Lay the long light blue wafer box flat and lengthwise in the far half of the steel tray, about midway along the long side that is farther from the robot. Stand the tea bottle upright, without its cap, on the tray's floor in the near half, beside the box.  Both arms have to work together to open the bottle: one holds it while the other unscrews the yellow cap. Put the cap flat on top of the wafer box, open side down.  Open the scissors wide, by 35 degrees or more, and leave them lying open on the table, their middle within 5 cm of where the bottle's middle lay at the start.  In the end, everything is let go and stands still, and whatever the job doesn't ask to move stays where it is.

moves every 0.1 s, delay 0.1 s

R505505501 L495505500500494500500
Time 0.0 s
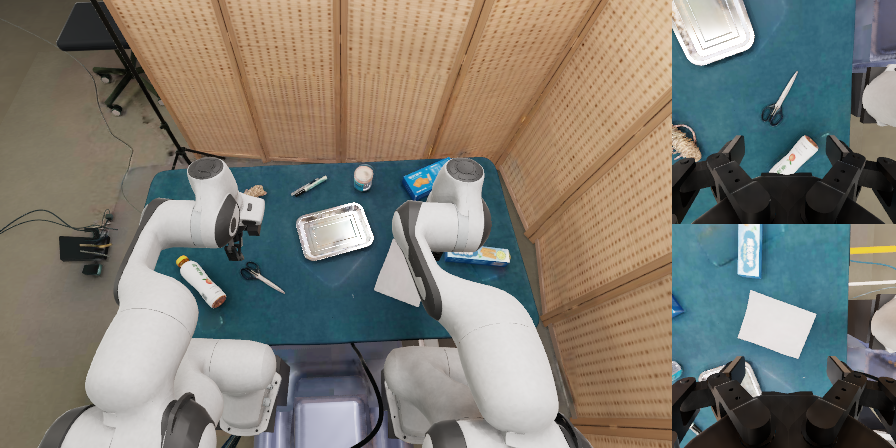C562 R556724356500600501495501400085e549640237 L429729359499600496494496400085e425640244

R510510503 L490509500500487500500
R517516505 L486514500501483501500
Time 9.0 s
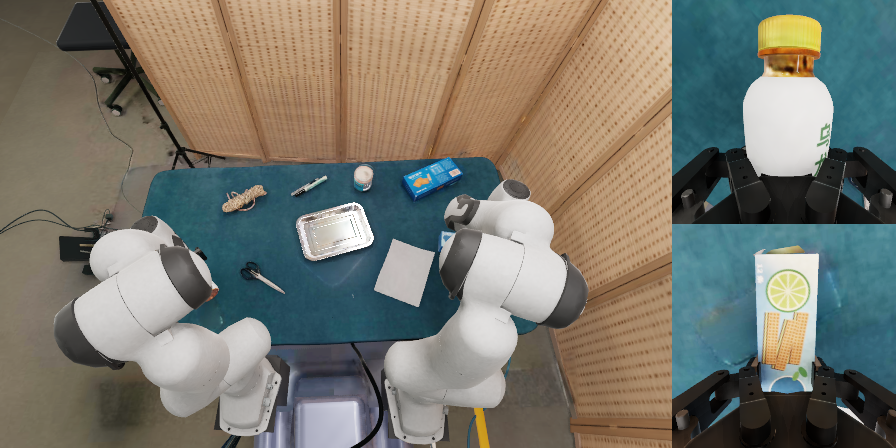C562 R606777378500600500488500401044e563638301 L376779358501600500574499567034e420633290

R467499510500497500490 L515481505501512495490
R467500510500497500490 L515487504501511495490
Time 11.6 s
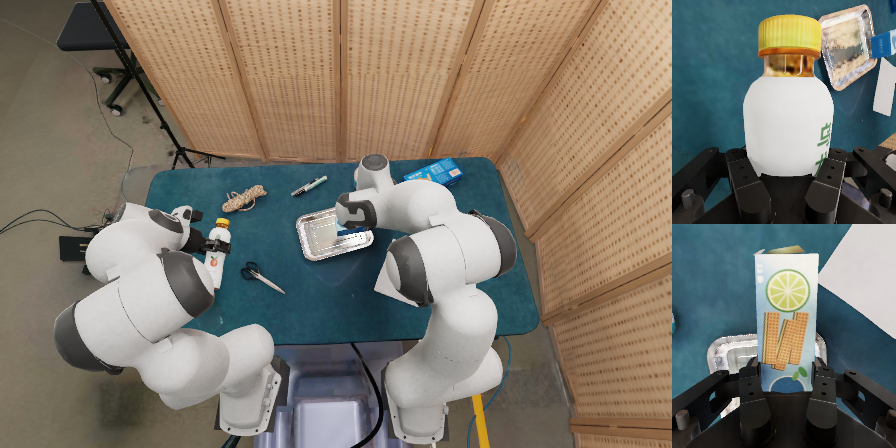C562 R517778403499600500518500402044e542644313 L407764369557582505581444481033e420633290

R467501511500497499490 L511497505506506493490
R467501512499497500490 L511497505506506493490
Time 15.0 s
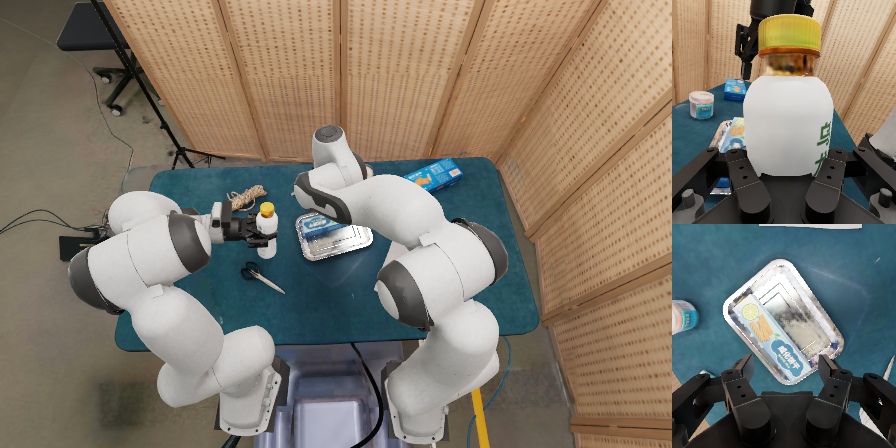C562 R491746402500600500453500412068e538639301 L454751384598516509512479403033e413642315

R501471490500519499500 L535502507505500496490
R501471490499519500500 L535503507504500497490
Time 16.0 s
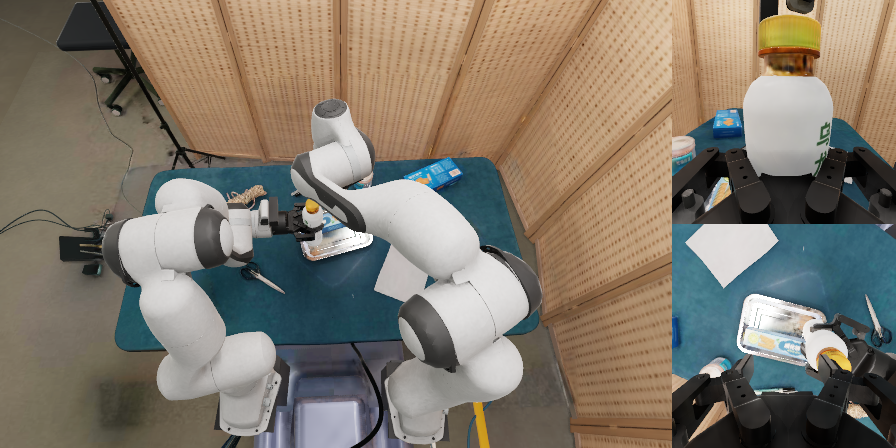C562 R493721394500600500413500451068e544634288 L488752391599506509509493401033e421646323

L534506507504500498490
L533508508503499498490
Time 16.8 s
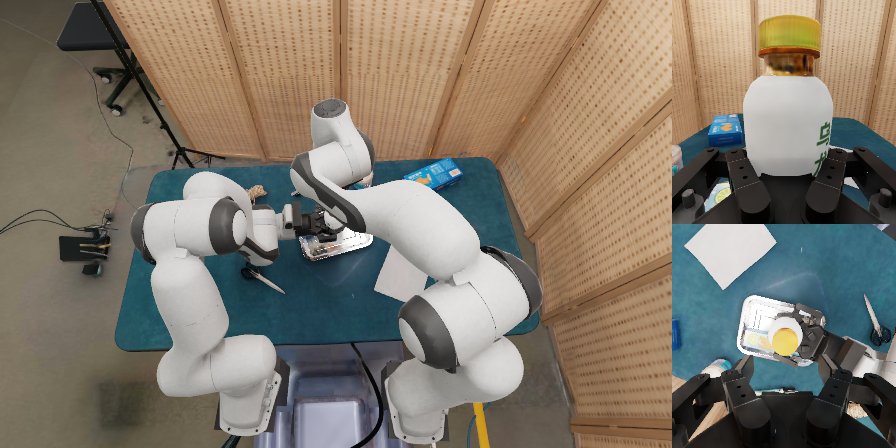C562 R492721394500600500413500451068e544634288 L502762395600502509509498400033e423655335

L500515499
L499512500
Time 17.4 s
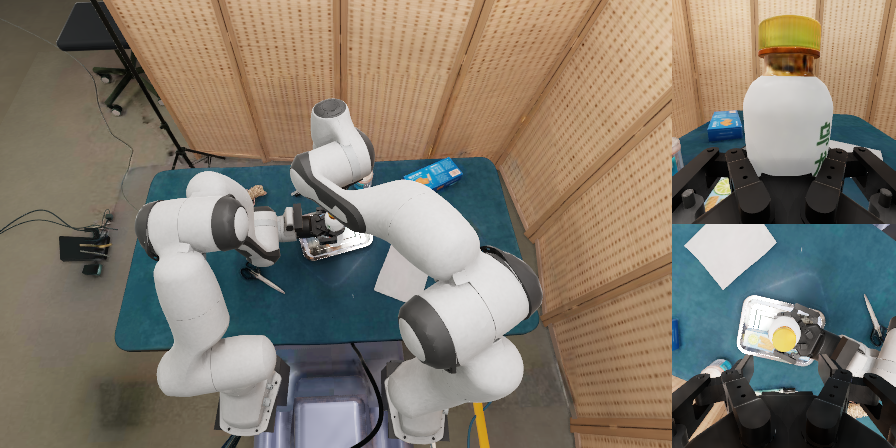C562 R492721394500600500413500451068e544634288 L502768395600502509510498400033e423659339

L499510499
L500506500
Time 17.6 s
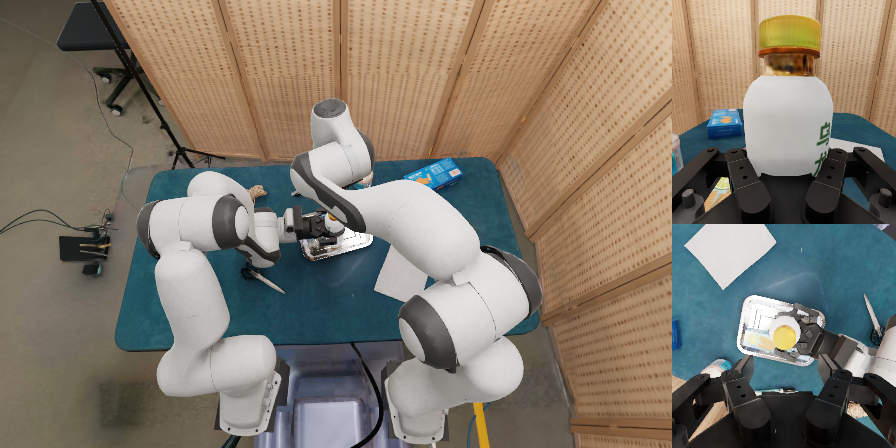C562 R492721394500600500413500451068e544634288 L501769395600502510510498400033e423659339

L500503500
L500503499
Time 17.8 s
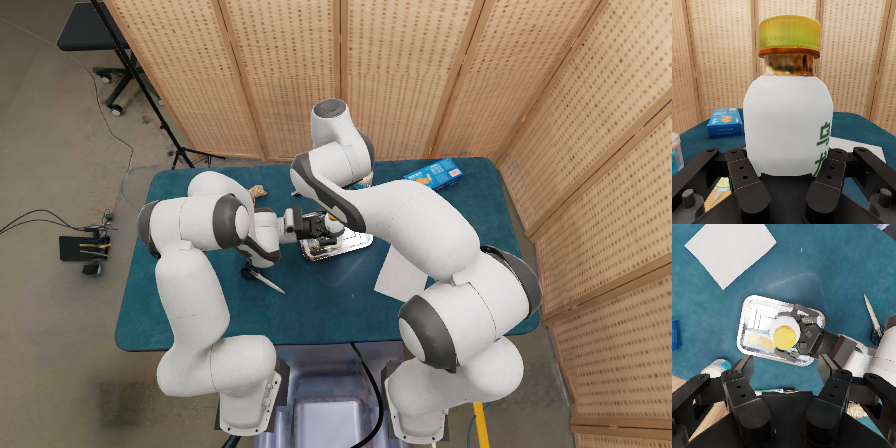C562 R492721394500600500413500451068e544634288 L502769395600502509509498400033e423660340

L500503499
L500503499
L500503499
L499502499
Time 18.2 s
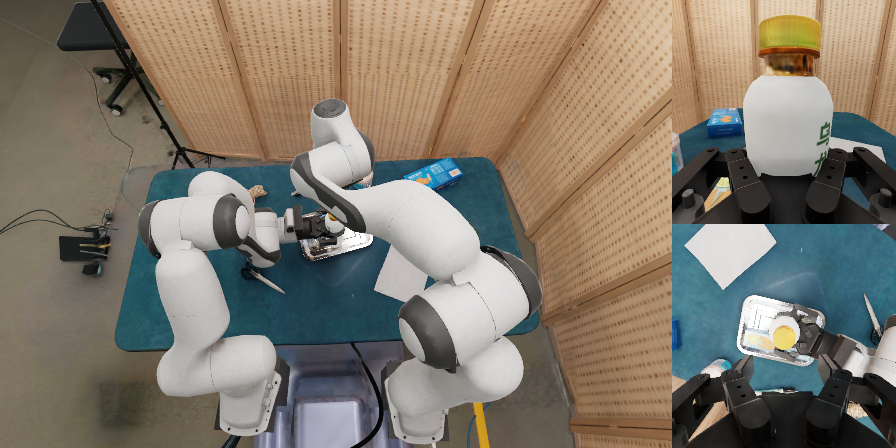C562 R492721394500600500413500451068e544634288 L502769395600502509509498400033e423660340

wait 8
R500510500
R501520500
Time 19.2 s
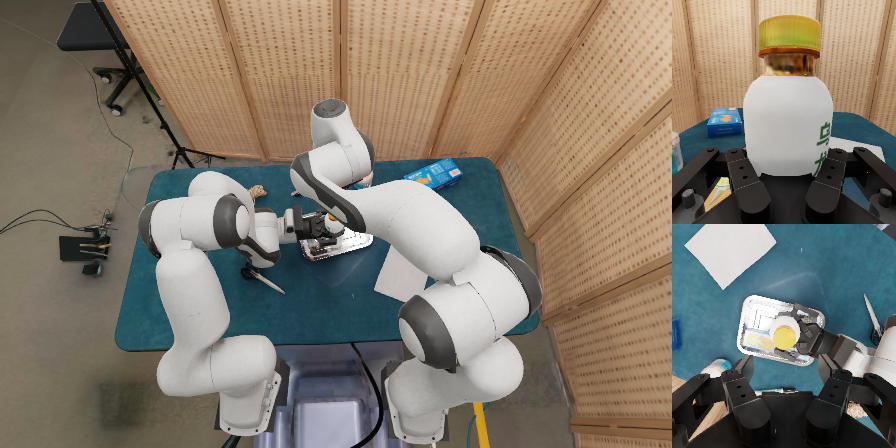C562 R492723394500600500413500451068e544634288 L501769395600502509509497400033e423660340

R501531500
R501533500
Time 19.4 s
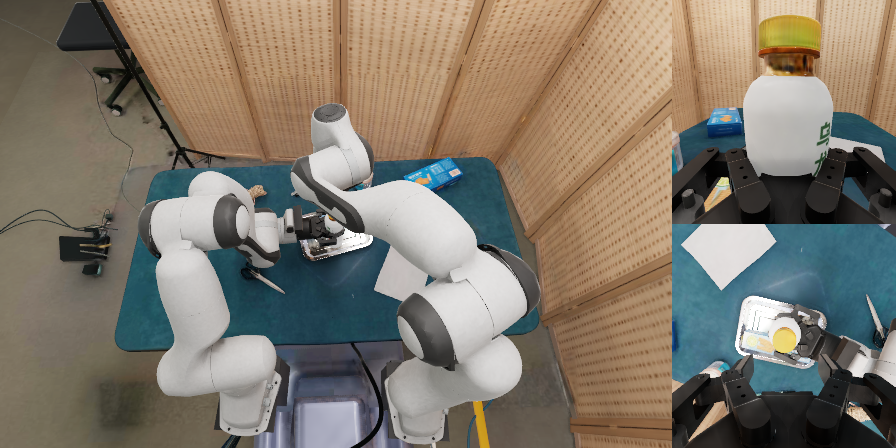C562 R492730394500600500413500451068e543635290 L501769395600502509509497400033e423660340

R502532499
R502532499
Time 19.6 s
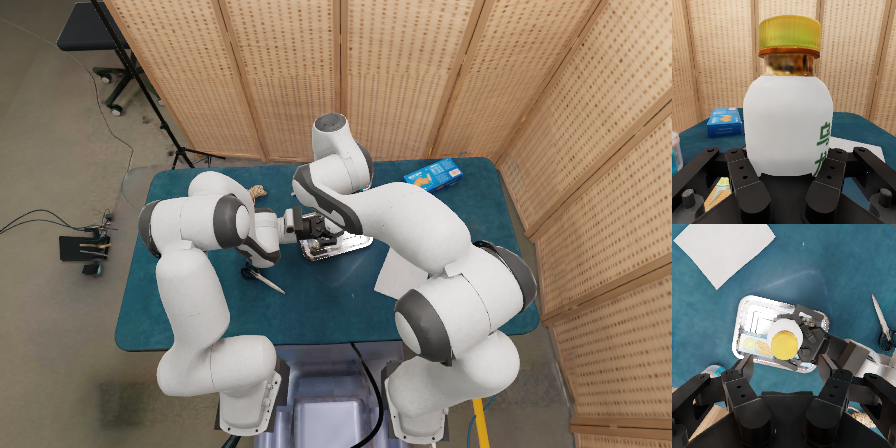C562 R493737393500600500413500451068e542635291 L501769395600502509509497400033e423660340

R501529500
R501526501
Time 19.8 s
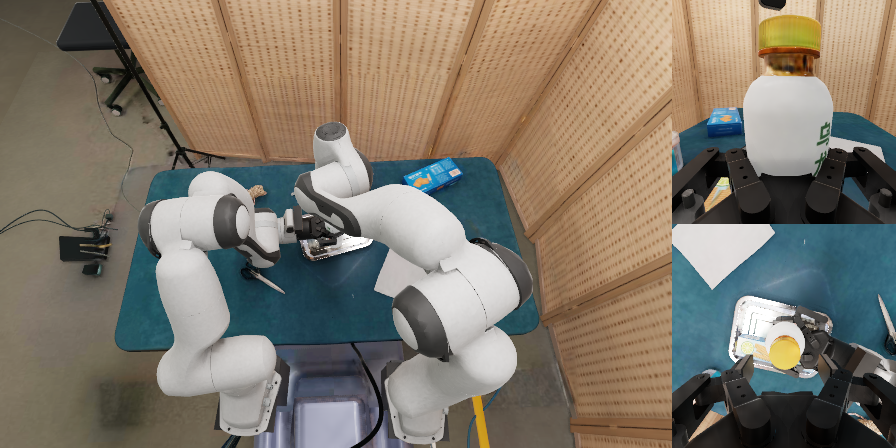C562 R493742393500600500413500451068e542636293 L501769395600502509509497400033e423660340

R501518501
R501513500
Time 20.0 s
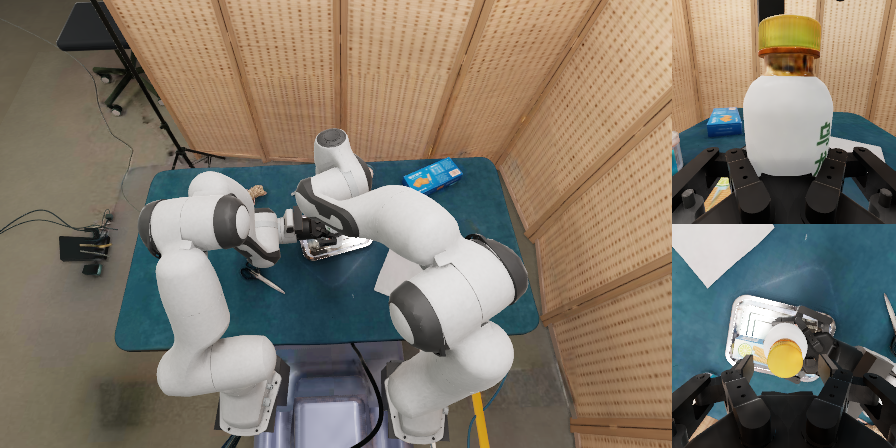C562 R493747393500600500413500451068e541636295 L501769395600502509509497400033e423660340

R501505500500500500460
R500501500500500500460
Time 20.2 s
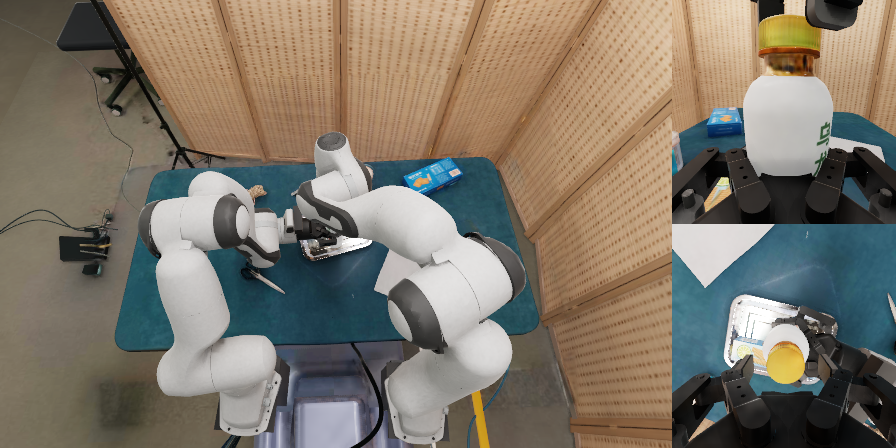C562 R493747393500600500413500451060e541636295 L501769395600502509509497400033e423660340

R500500500500500500460
R500500500500500500460
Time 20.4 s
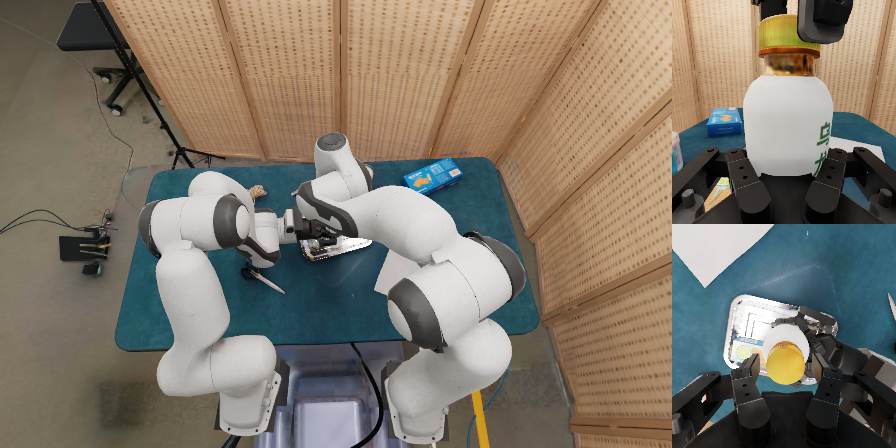C562 R493747393500600500413500451046e541636295 L501769395600502509509497400033e423660340

R501500500500500500460
R500500499500500500462
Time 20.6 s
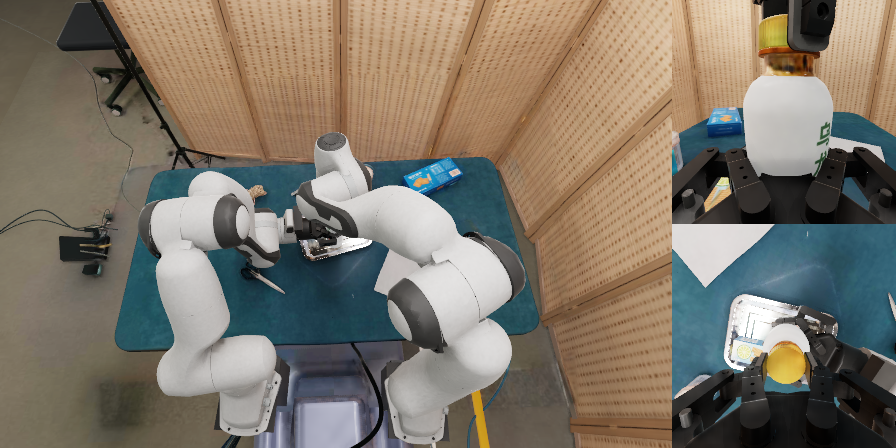C562 R493747394500600500413500451038e540636295 L501769395600502509509497400033e423660340

R500500500500500500463
R500500500500500500463
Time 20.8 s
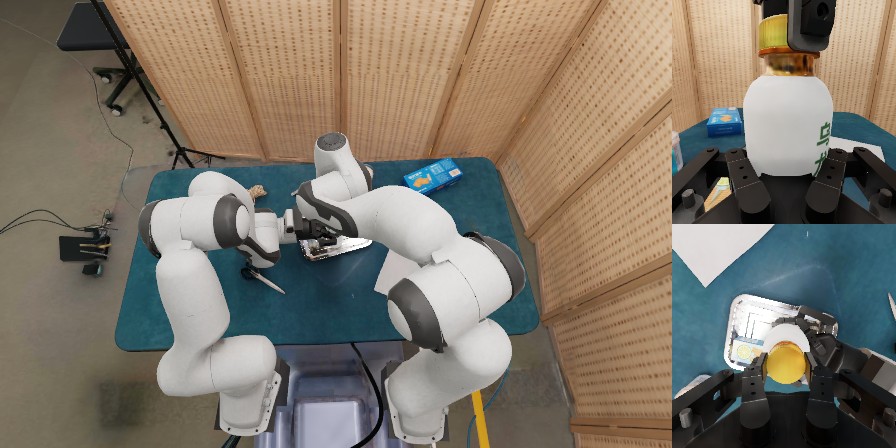C562 R493747394500600500413500451038e541636295 L501769395600502509509497400033e423660340

R500500500
hold
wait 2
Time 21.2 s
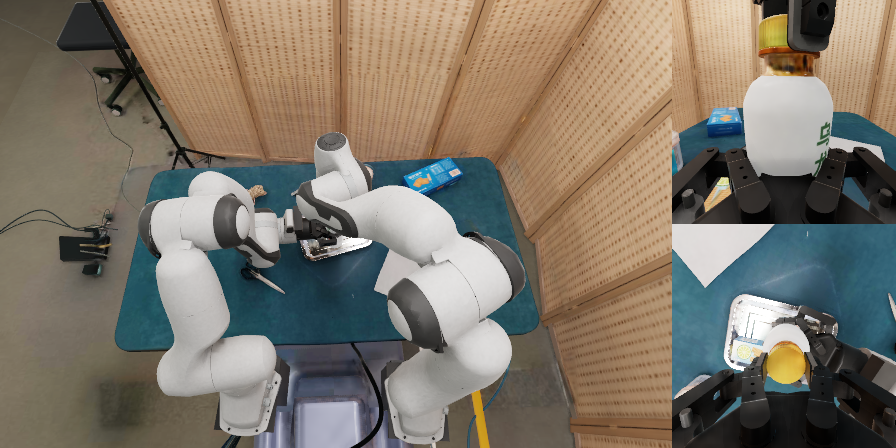C562 R493747394500600500413500451038e541636295 L501769395600502509509497400033e423660340

R500499500500491500490
R500498500500483500490
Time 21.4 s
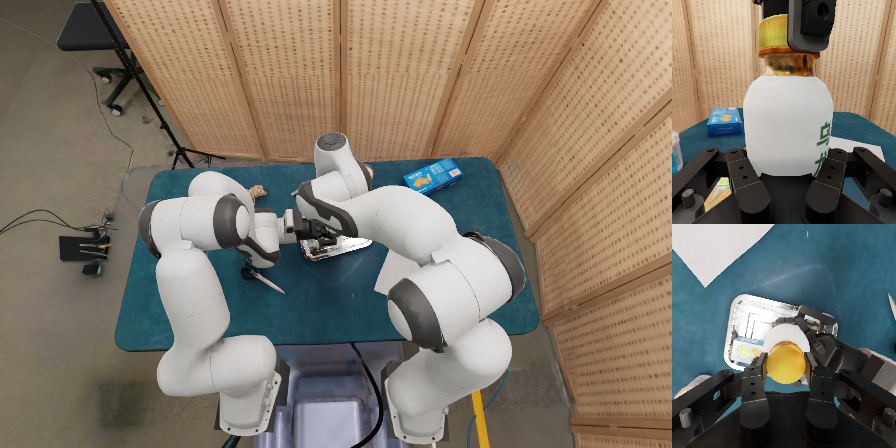C562 R493747394500600500415500447038e541636295 L501769395600502509509497400033e423660340

R501498500500465500490
R501498500500450500490
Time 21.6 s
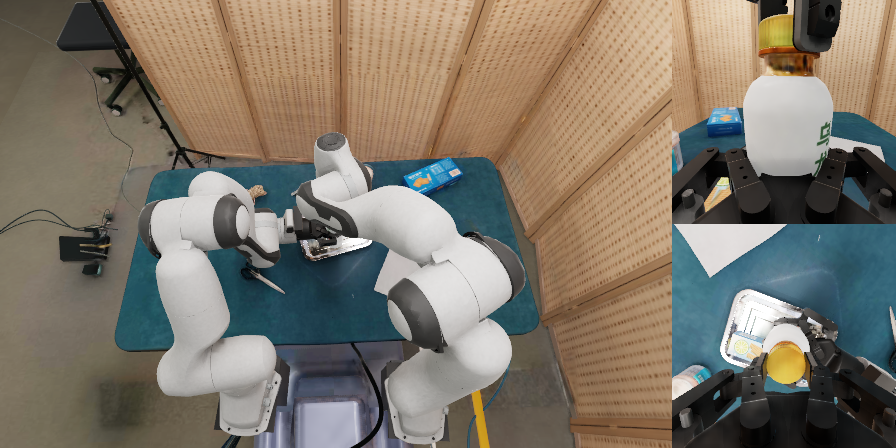C562 R493747394501600500430501429038e541636295 L501769395600502509509497400033e423660340

R501498500500448501490
R501498500500468501490
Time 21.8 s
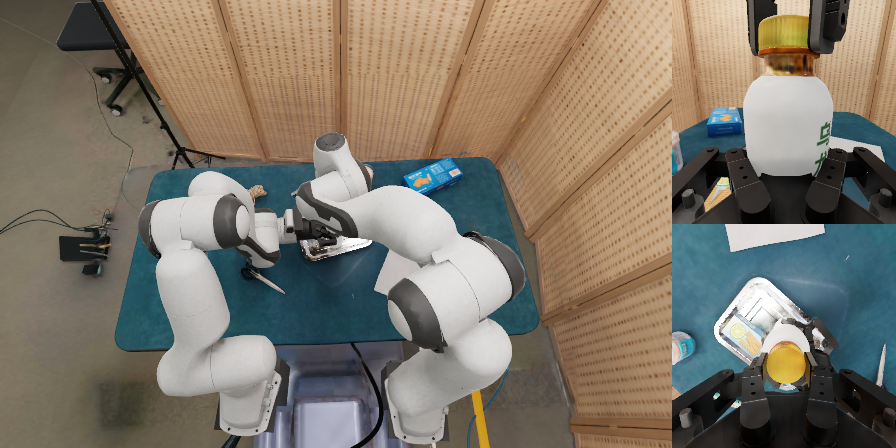C562 R493747394501600500463500407038e541636295 L501769395600502509509497400033e423660340

R501498500500467501490
R501498500500452500490
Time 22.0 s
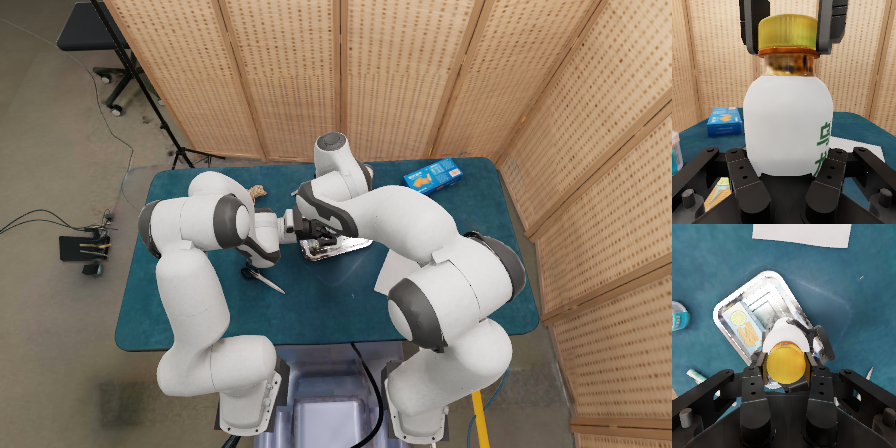C562 R493747394501600500484500401038e541636295 L501769395600502509509497400033e423660340

R501498500500448501490
R501499500500468501490
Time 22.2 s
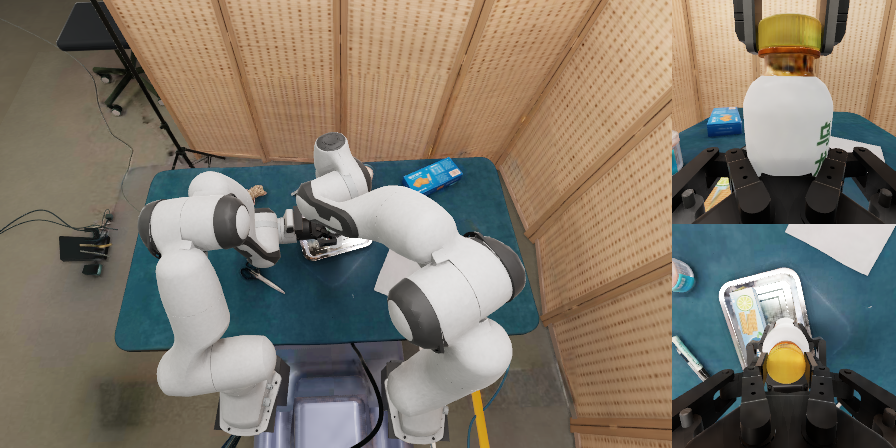C562 R493747394500600500523500403038e541636295 L501769395600502509509497400033e423660340

R501499500500467501490
R500499500500452500490
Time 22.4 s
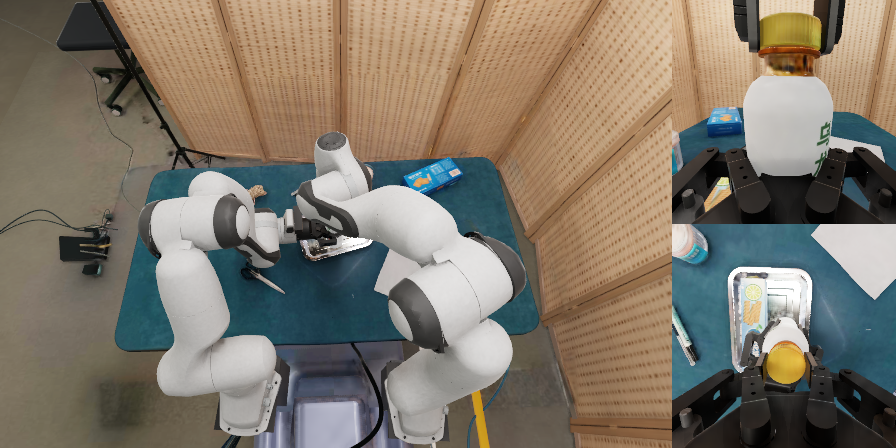C562 R493747394500600500544500410038e541636295 L501770395600502509509497400033e423660340

R501497500500460500490
R501497500500474500490
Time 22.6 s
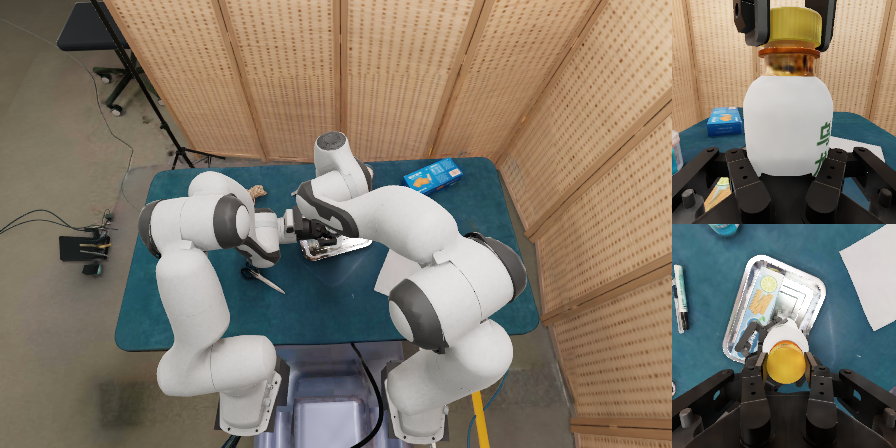C562 R493746394500600500573500431038e541636295 L501770395600502509510497400033e423660340

R500494499500481500490
R501490499500483500490
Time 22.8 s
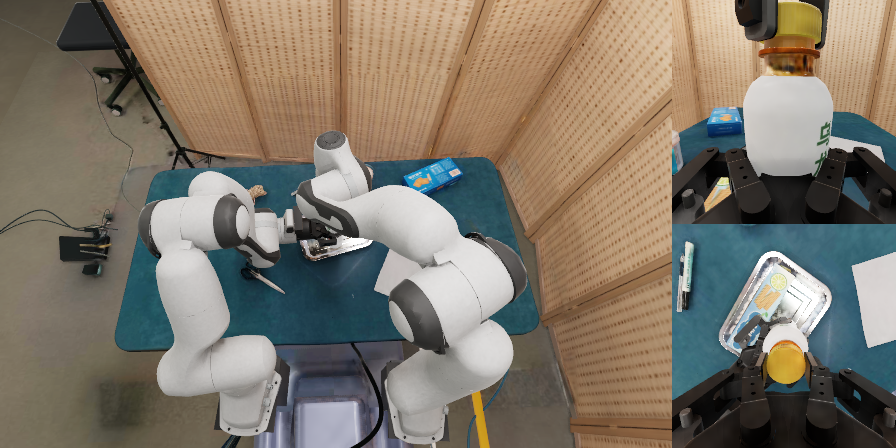C562 R493745394500600500581500442038e541636294 L501770395600502509509497400033e423660340

R501482500500487500490
R501478500500491501490
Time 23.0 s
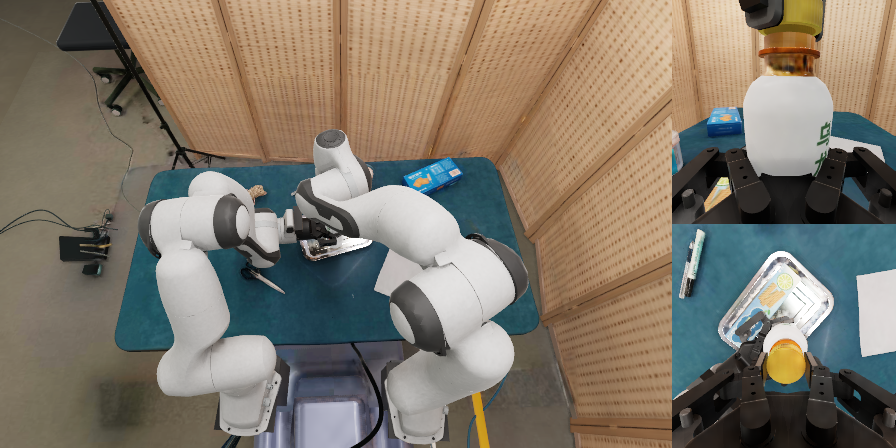C562 R493741394500600500586500449038e542636293 L501769395600502509509497400033e423660340

R501486499499496501490
R500495498
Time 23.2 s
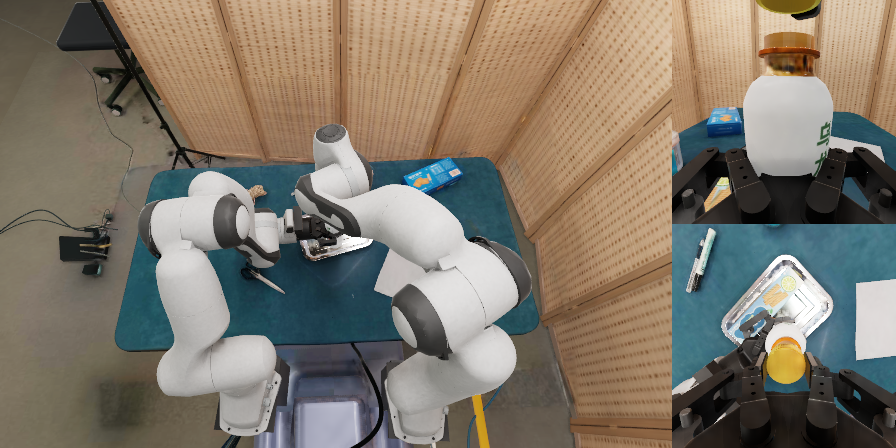C562 R493738394500600500587500451038e542635292 L501769395600502509509497400033e423660340

R500502499
hold
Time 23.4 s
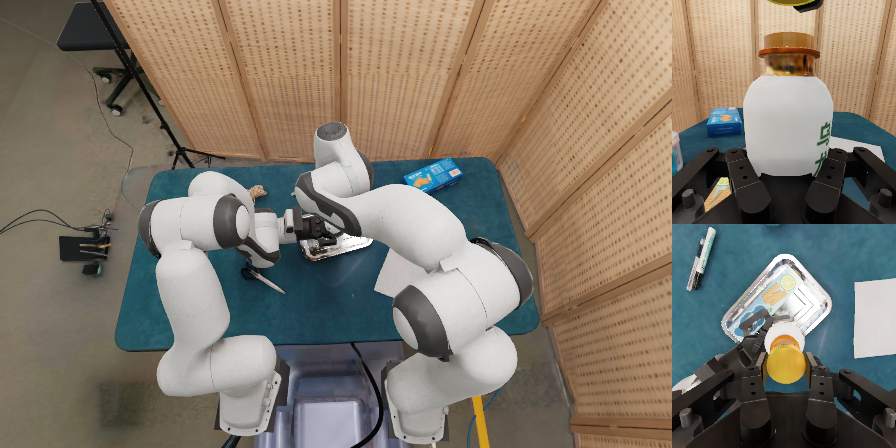C562 R493739393500600499587500451038e542635292 L501769395600502509509497400033e423660340

hold
hold
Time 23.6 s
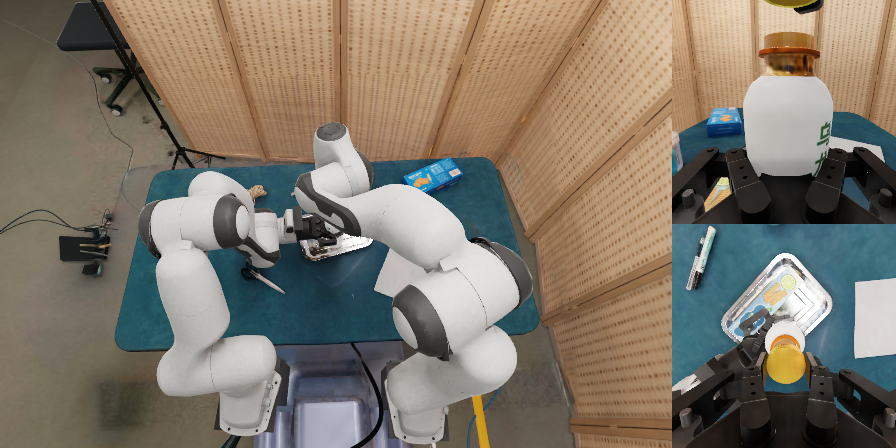C562 R493739394500600499587500451038e542635292 L501769395600502509509497400033e423660340

hold
R504501509500498500490 L500501500500500500540
R509501519500497500490 L500501500500500500540
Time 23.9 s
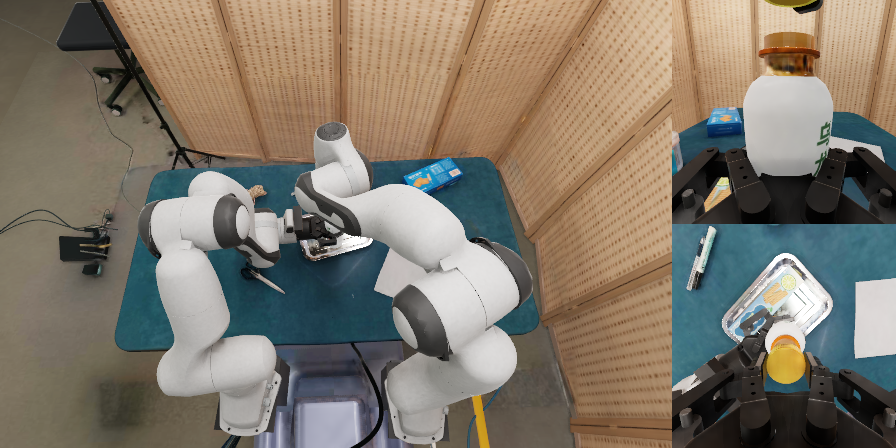C562 R493739394500600500588500452038e542636293 L501769395600502509509498400033e423660340

R513502529500496500490 L500501500500500500540
R514503532500496499490 L501497502501500499540
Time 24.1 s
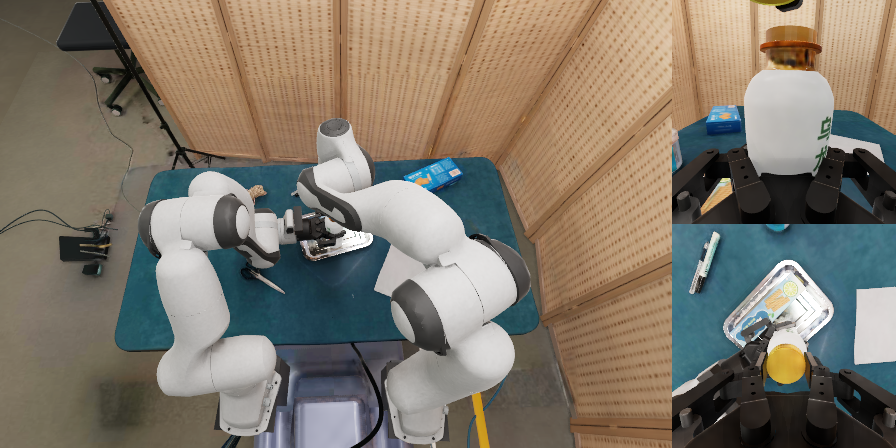C562 R496739400499600500589501454038e541637296 L501771394600503509509497400051e423660340

R512504530500496499490 L501495502501500499534
R512505529500496499490 L500496502500500499525
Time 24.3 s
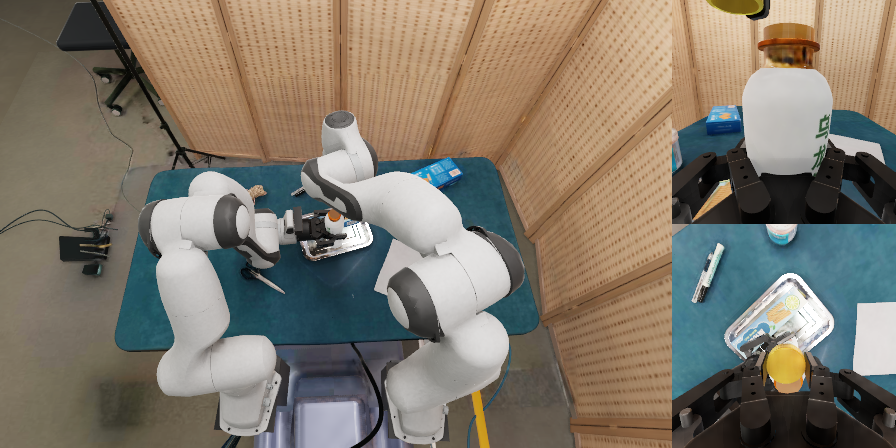C562 R498740407500600500590500457038e541638301 L501770394600503509509498400069e423660340

R510515524500497500490 L490496501500500499516
R508523519499497500490 L479495500500500499506
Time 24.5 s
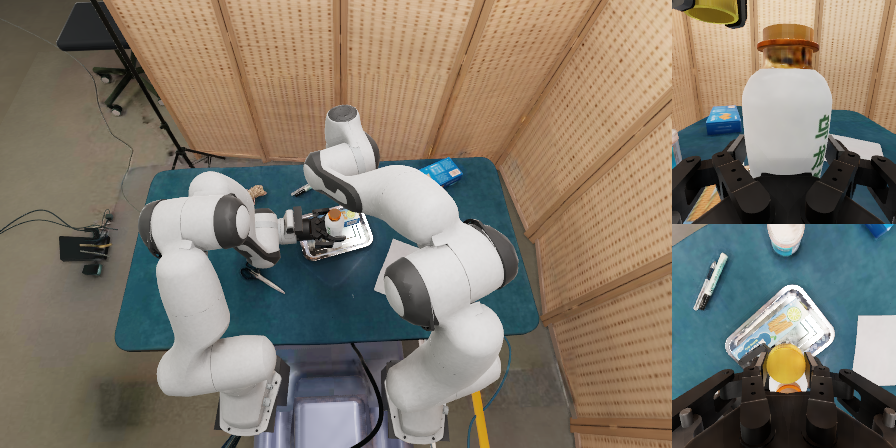C562 R500742412500600500591500459038e540640305 L501771394600503509509498400085e422660340

R503531510 L468493499
R501533504 L464492498
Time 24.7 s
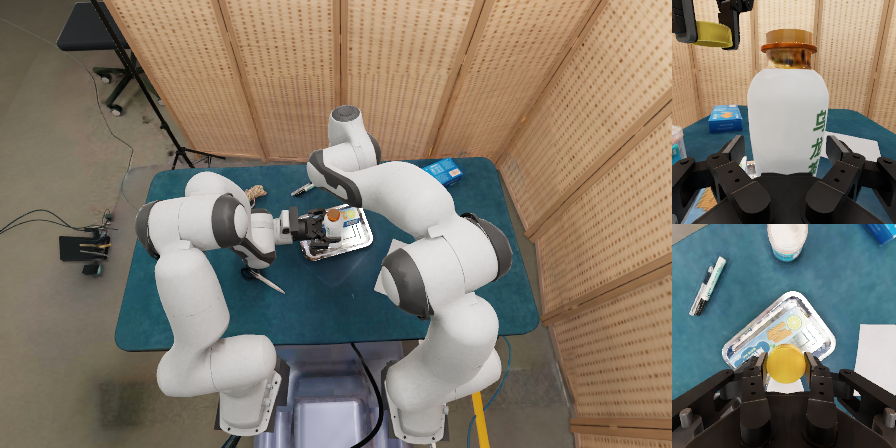C562 R501750414500600499592500460038e539643310 L492770394600503509509498400085e419659339

R500532500 L466493498500500500500
R500533499 L466494497501501501500
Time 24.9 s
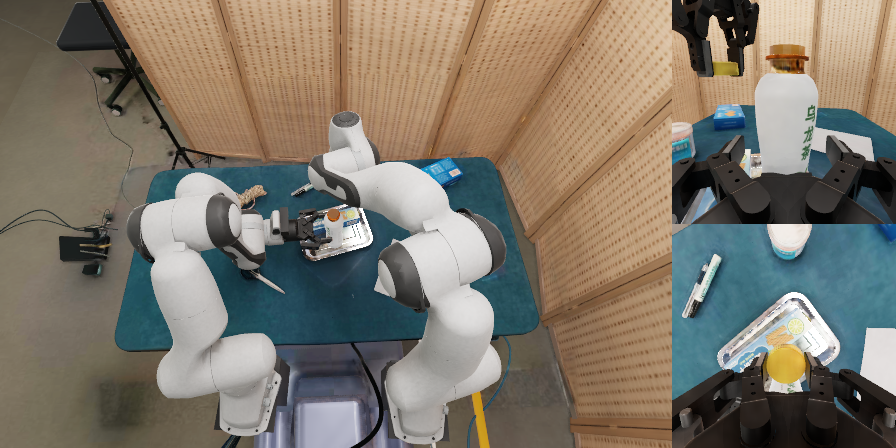C562 R501755414499600499592500460038e539644312 L487770393600503509509498400085e418658338

R500533501 L467495495502503505500
R500533501 L466496493503504508500
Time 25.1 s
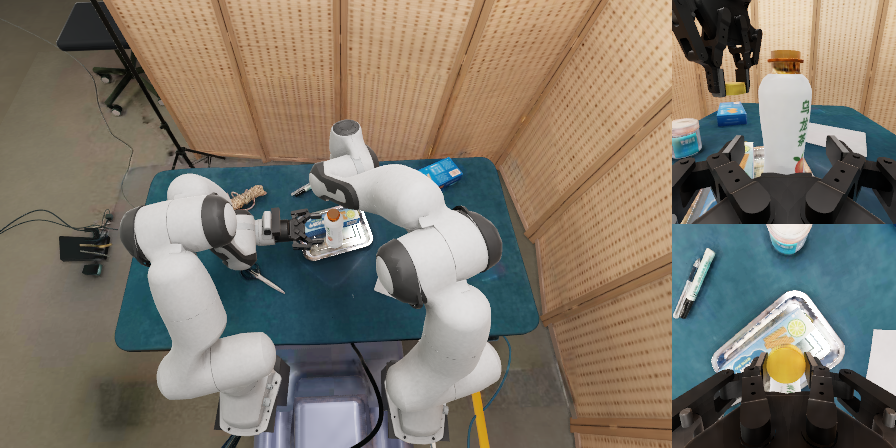C562 R501764414499600499592500460038e538646316 L478770391599508507507500400085e416656335

R500533501 L467497491504505512500
R500533501 L468498489504506514500
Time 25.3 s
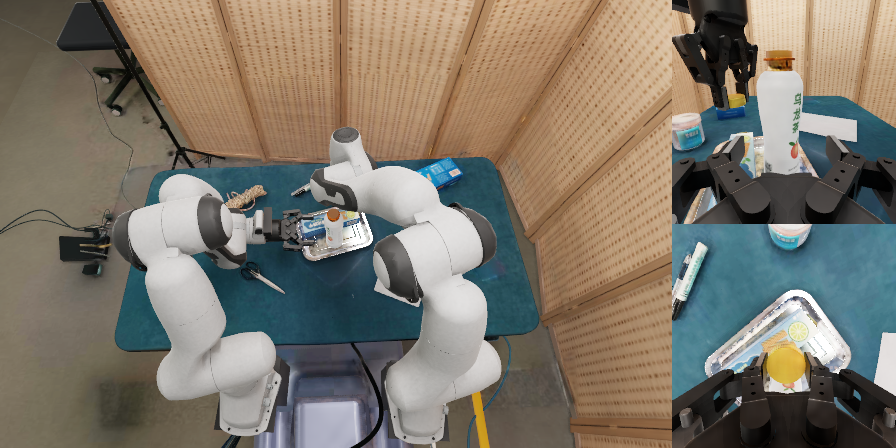C562 R501771414499600499592500460038e537648319 L471770389598518503503504400085e415653331

R500532501 L468499488504507515500
R501530501 L468499488504507514500
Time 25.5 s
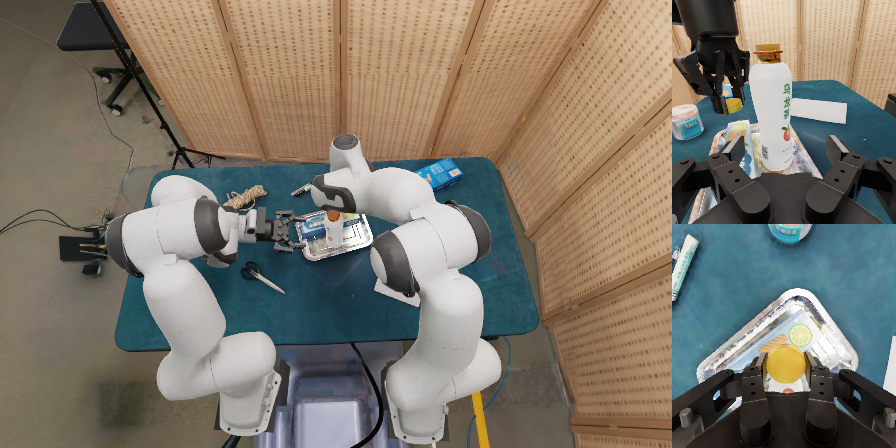C562 R501778414499600499592500460038e536651322 L464770387596529499497507400085e416649327

R501525500 L468501488504507514500
R501521500 L468502488504508514500
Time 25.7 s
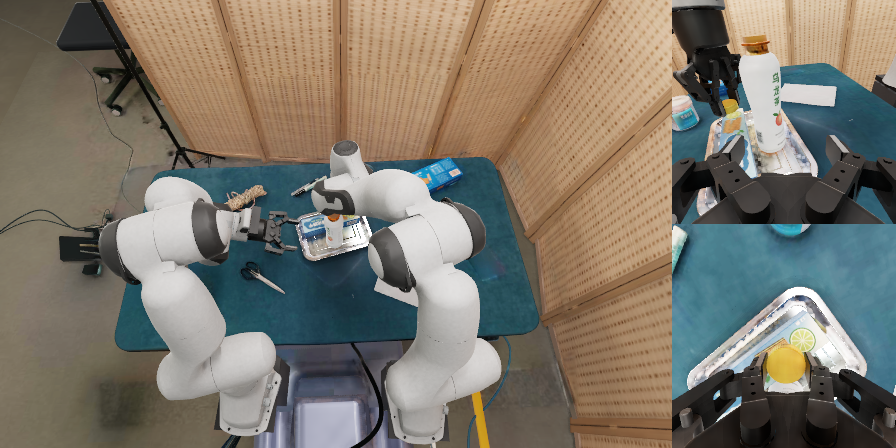C562 R501783414499600499592500460038e536653324 L458772384592539495490509401085e416646324

R500515500 L469502488504509514500
R500511501 L469503489504509514500
